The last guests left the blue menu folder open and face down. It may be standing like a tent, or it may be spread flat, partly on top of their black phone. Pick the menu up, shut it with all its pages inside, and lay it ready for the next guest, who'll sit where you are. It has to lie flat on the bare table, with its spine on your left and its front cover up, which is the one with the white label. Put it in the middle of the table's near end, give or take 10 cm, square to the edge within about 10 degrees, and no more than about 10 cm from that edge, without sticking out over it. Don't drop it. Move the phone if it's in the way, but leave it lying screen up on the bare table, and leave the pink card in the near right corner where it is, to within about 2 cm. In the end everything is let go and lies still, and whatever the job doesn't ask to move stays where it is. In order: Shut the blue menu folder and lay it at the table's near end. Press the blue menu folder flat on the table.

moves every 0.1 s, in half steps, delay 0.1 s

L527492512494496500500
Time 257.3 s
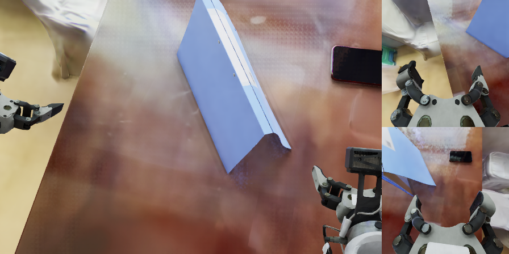C572 R569706303506556583600500493121e551704180 L427703340540557572588500452121e414699224

L552484522485492501500
L570474526487494498500
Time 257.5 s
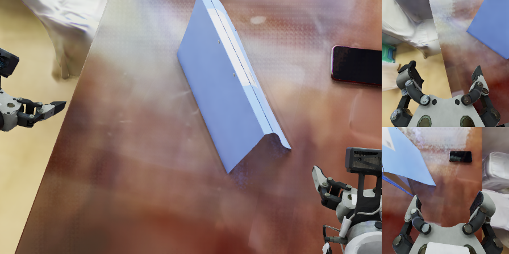C572 R569706303506556583600500493121e551704180 L431703342537561570589498455121e416699228

L569474529487494500500e506490559
L569480529485494501500e499486564
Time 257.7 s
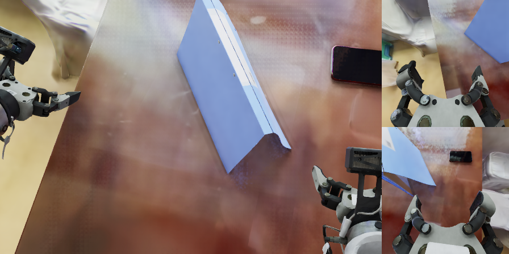C572 R569706303506556583600500493121e551704180 L438700345535564568591494459121e418699234

L564480527486496503500
L566478526485494501500
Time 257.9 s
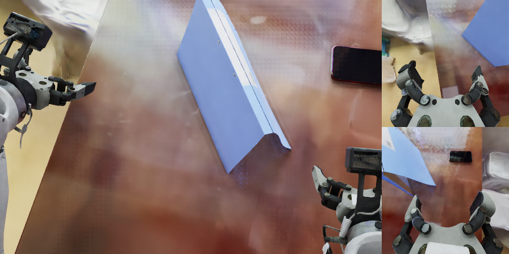C572 R569706303506556583600500493121e551704180 L444699347533568565592493461121e419697240

L569476529485494499500
L569476527485494499500e475466574
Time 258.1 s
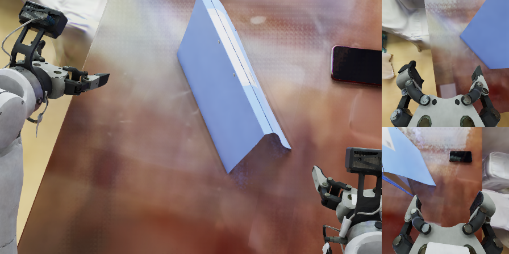C572 R569706303506556583600500493121e551704180 L451697350531572562593491464121e421695247

L569478527485492501500e425450583
L560484526486494507500
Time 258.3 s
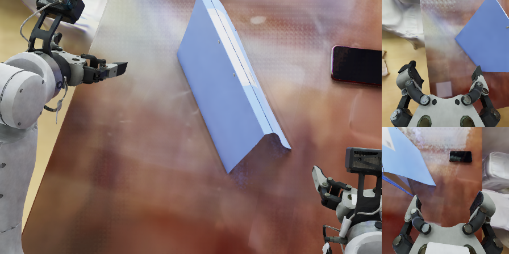C572 R569706303506556583600500493121e551704180 L458694352530575559594487469121e417690255

L559484524487496505500
L560484522489492504500
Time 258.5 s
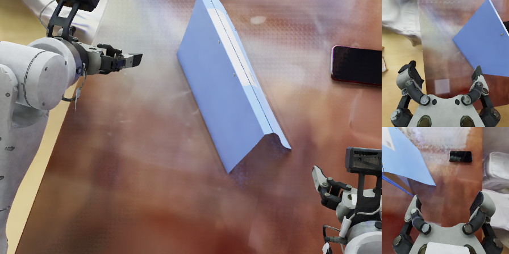C572 R569706303506556583600500493121e551704180 L465693355528579555595486472121e412684263

L564486520489490504500e497432571
L563488516488492502500
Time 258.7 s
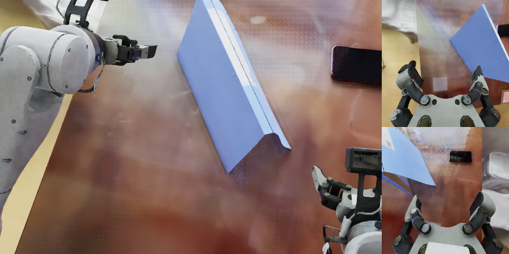C572 R569706303506556583600500493121e551704180 L472692356526581552596484477121e412678270

L559488518491490503500
L570490512490488501500e537446546
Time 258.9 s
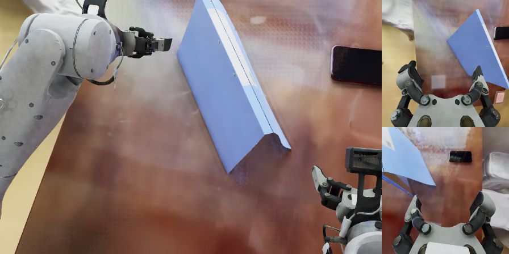C572 R569706303506556583600500493121e551704180 L477691358523583550597484482121e414672275

L569490510492488501500
L567492509494486502500
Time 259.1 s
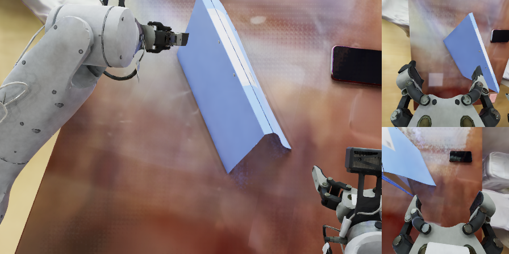C572 R569706303506556583600500493121e551704180 L484690359521585549598484487121e419668279

L571496503494486500500
L568496502494488502500
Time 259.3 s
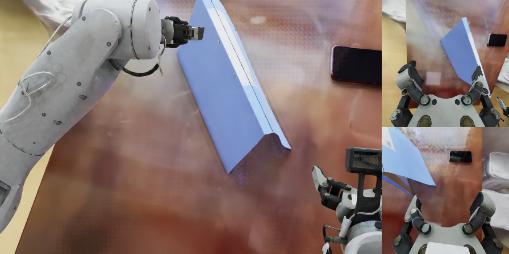C572 R569706303506556583600500493121e551704180 L491689360518586548598483493121e425664282

L568498502494484502495
L570498499494484502495
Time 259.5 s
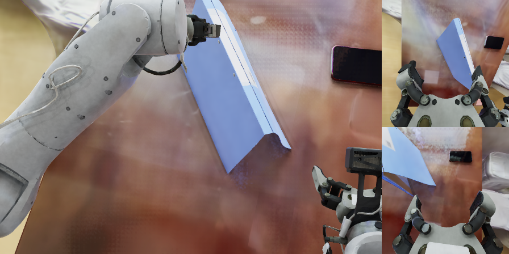C572 R569706303506556583600500493121e551704180 L498689360515587547599484500120e432661283

L566500496496486499500
L540500501498490501500
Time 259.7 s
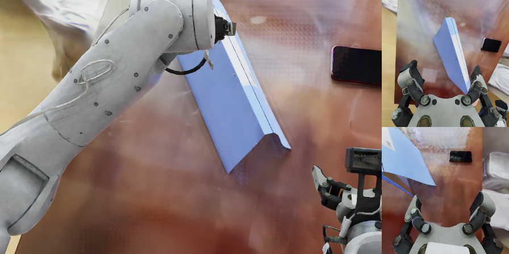C572 R569706303506556583600500493121e551704180 L505689360513588546598483505117e439658283

L532500500498492501500
L532500502498492501500
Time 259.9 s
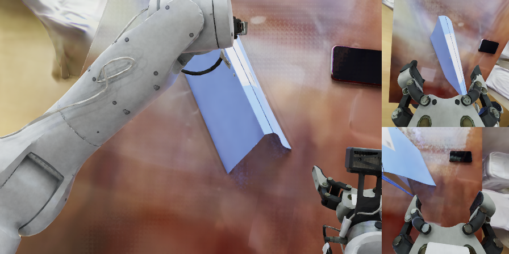C572 R569706303506556583600500493121e551704180 L508689360511588546598483509117e443656283

L535500498498494501500
L525500500500492500500
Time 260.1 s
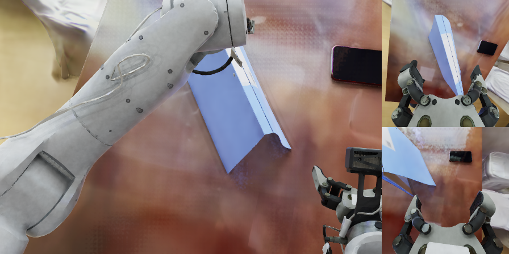C572 R569706303506556583600500493121e551704180 L512689360510589545598484511117e447654282

L519498500500494500500
L520502495497496499500
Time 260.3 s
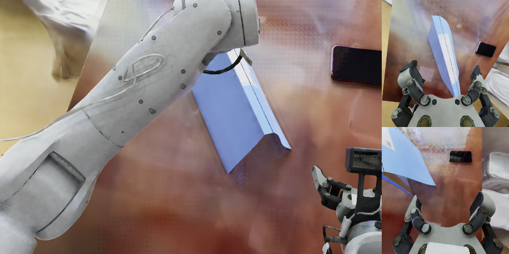C572 R569706303506556583600500493121e551704180 L514689360509589546598484513117e451654281

L515502499
L515500499498496501500
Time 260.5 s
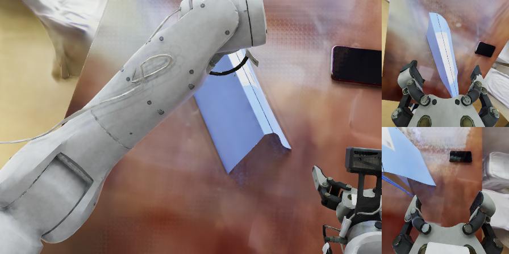C572 R569706303506556583600500493121e551704180 L515689360508589546598484514117e453653281

L513500500
L515498499499496498500
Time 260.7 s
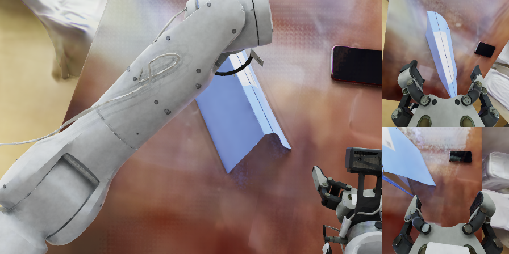C572 R569706303506556583600500493121e551704180 L517689359507589545598484515117e455652280

L508500499
L504502499
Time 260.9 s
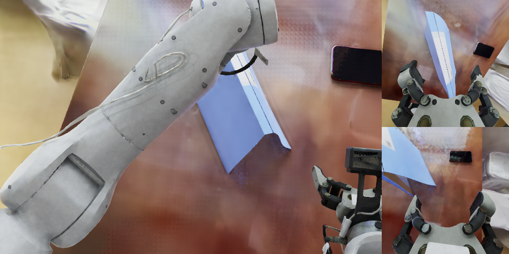C572 R569706303506556583600500493121e551704180 L518689359508589545597484516117e457652279

hold
hold
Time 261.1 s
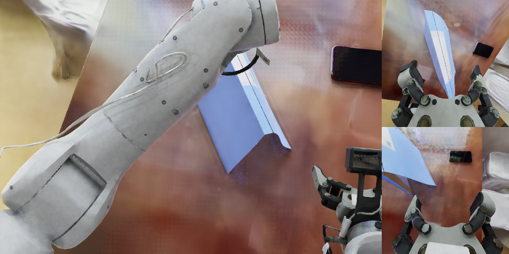C572 R569706303506556583600500493121e551704180 L518689360508589545597483516117e457652279

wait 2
L501530502500494500500
L501560504500490500500
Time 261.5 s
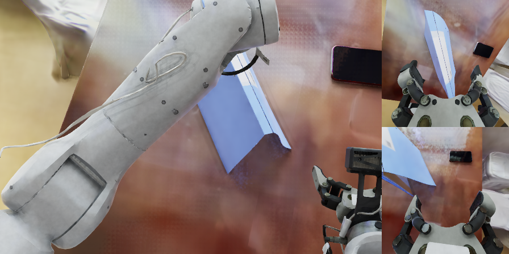C572 R569706303506556583600500493121e551704180 L517690361506588547597484518117e458653278

L505578496496488499491
L503568497496490501491
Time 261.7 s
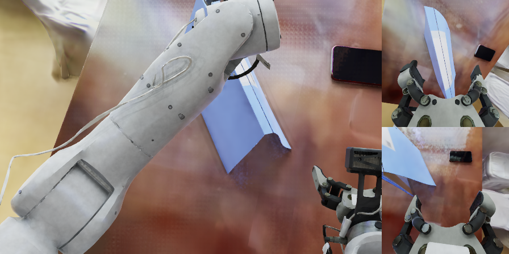C572 R569706303506556583600500493121e551704180 L518698361504588547596484522113e461654276

L504544494496494499494
L501534496497498499481
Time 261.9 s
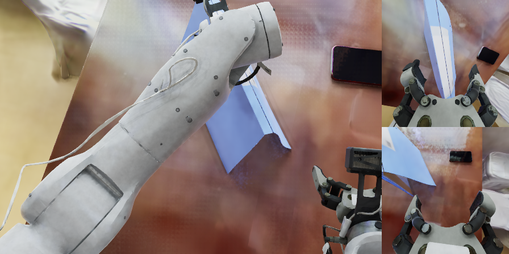C572 R569706303506556583600500493121e551704180 L518703361503589545596484524108e463655274

L500532500499500498482
L503530497498500501489
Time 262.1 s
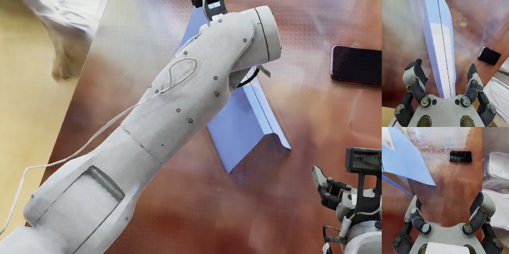C572 R569706303506556583600500493121e551704180 L518706361503589546596484525091e463655274

L503514497498500501470
L503500497499500498472
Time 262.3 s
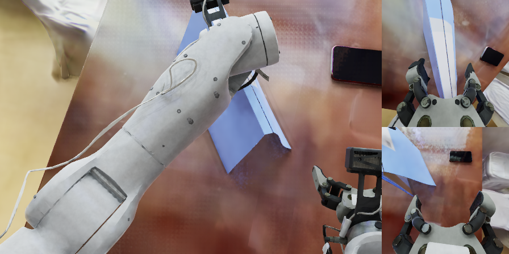C572 R569706303506556583600500493121e551704180 L518708360502589545596485525079e464656273

L502496499499500498483
hold
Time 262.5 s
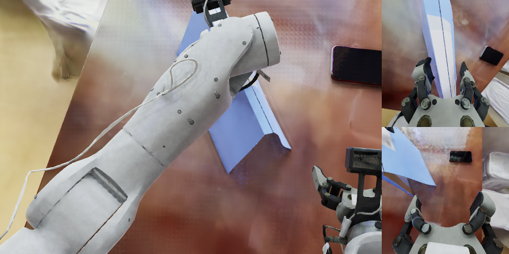C572 R569706303506556583600500493121e551704180 L518708360503589545596484525063e464656273

hold
hold
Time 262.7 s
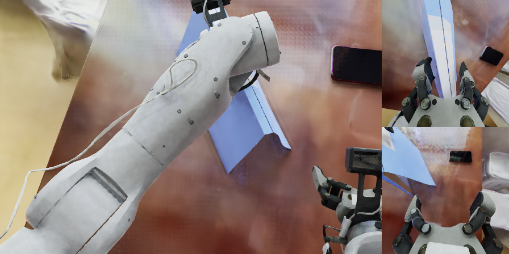C572 R569706303506556583600500493121e551704180 L518708360503589545596484525063e464656273

hold
L500492500500500500473
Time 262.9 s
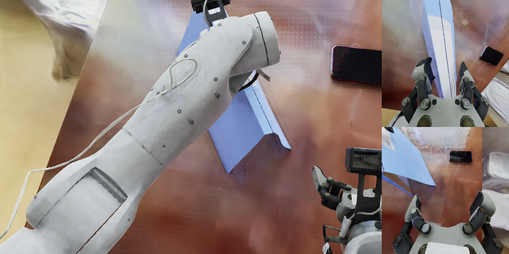C572 R569706303506556583600500493121e551704180 L518708360503589545596484525063e464655273

L498486501500500500473
L499478503503500501460
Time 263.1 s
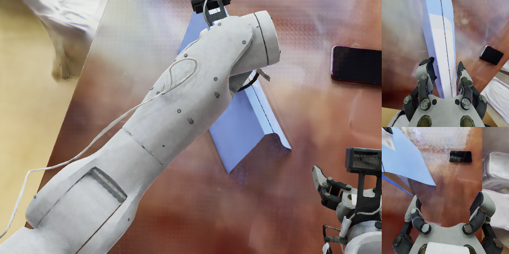C572 R569706303506556583600500493121e551704180 L518707360503590544596484525039e463655274

L499474504503500501471
L501478502502500499468
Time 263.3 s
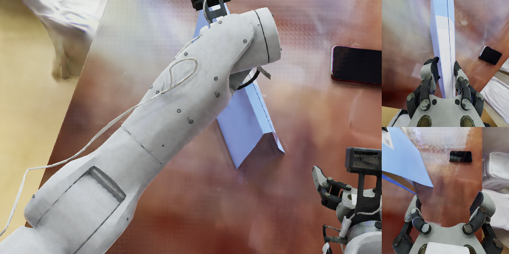C572 R569706303506556583600500493121e551704180 L518705360503589545596484525021e463655274

L497480503502500499479
L499488503500500500480
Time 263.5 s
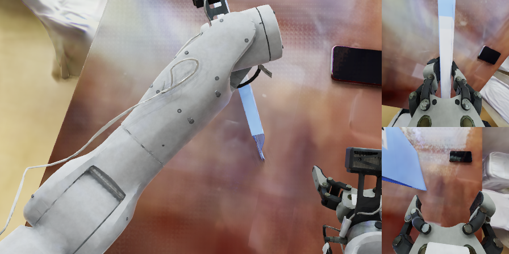C572 R569706303506556583600500493121e551704180 L518703360503589545596484525020e463655274

L499492504500500500480
L501494502
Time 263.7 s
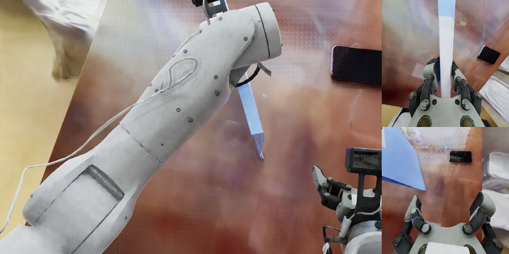C572 R569706303506556583600500493121e551704180 L518703360503589545596484525020e463654274

L503496501
L503496501
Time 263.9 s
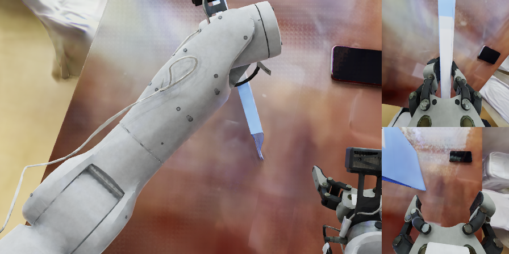C572 R569706303506556583600500493121e551704180 L518703360503589545596484525020e463654274

L503496501
L503496501
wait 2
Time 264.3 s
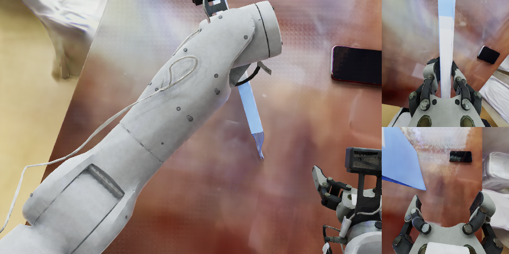C572 R569706303506556583600500493121e551704180 L518702361503589545596484525020e463654274

hold
hold
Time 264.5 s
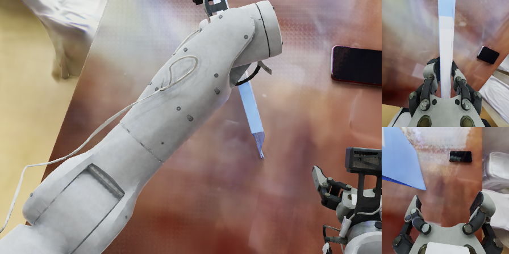C572 R569706303506556583600500493121e551704180 L518702361503589545596484525020e462656274

L488498472502506495490
L475496445503514490490
L466504440503516490490
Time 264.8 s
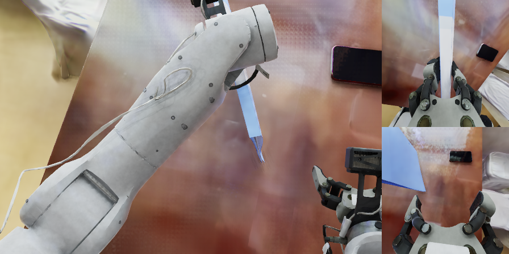C572 R569706303506556583600500493121e551704180 L516701355509589545596480520020e457663273

L466506440502518489490e408578485
L470504436503518484490e401568483
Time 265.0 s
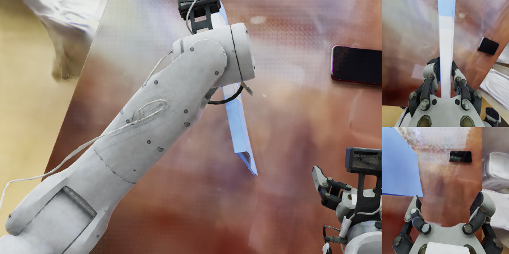C572 R569706303506556583600500493121e551704180 L514701349517588545596475513020e448672271

L470506445502514489490
L473512441499512485490
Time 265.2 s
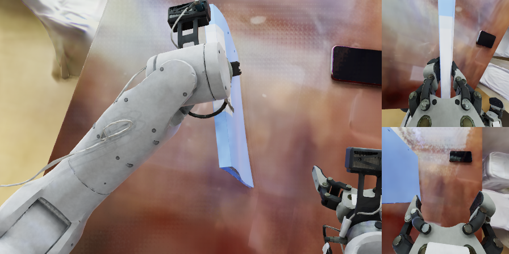C572 R569706303506556583600500493121e551704180 L510701343524586545595470507020e439678270

L473514435500514481490
L477516453501510485490e470552443
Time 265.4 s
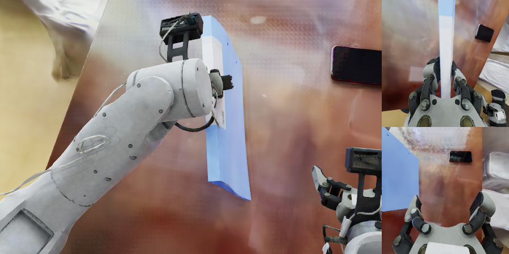C572 R569706303506556583600500493121e551704180 L508702337532584543593463502020e434683265

L478522455499510479490e479556427
L480524441498512471490
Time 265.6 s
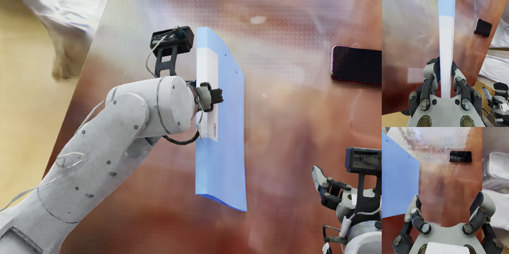C572 R569706303506556583600500493121e551704180 L507703333540581542590457497020e430688258

L481522456495506480490
L479526458496506482490
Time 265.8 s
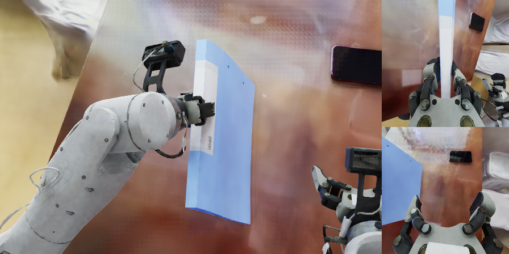C572 R569706303506556583600500493121e551704180 L505707328547579540587450496020e428693251

L480528450499510473490
L481532458495506480490
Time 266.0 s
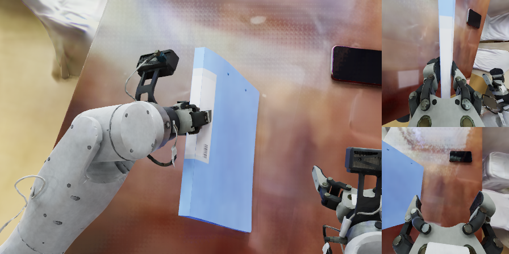C572 R569706303506556583600500493121e551704180 L504708323557573538581442491020e426696244

L480534460493506481490
L484534453497510473490
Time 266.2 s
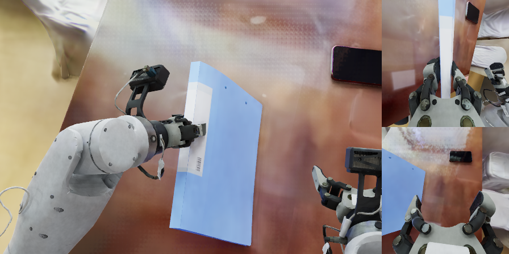C572 R569706303506556583600500493121e551704180 L502711320563570535576436489020e423698236

L482536460495504480490
L482538460493504481490e470506443
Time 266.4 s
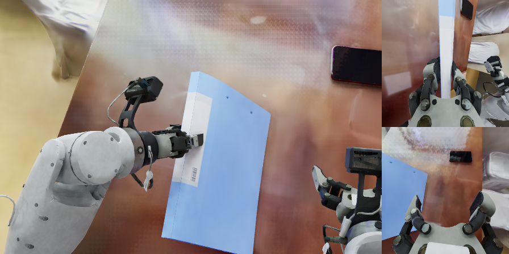C572 R569706303506556583600500493121e551704180 L500715315568565533571431489020e421699230

L484540453495508474490e468504437
L477544459493506481490
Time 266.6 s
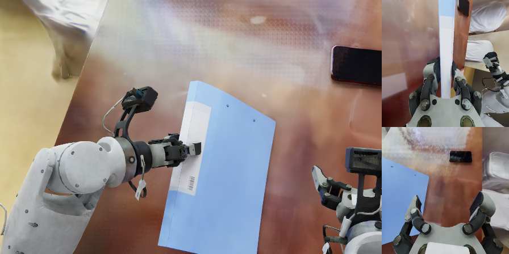C572 R569706303506556583600500493121e551704180 L500718311576558530563424487020e419700224

L479550463492504482490
L482552460493504475490
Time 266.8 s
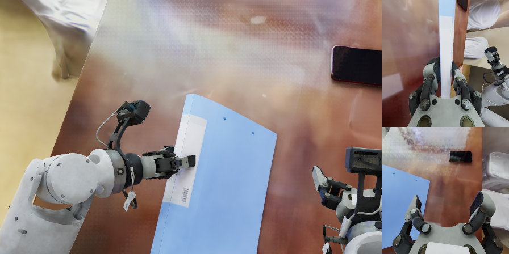C572 R569706303506556583600500493121e551704180 L498721308581552527557419486020e417700218

L483552462491502480490
L486552465491502480490
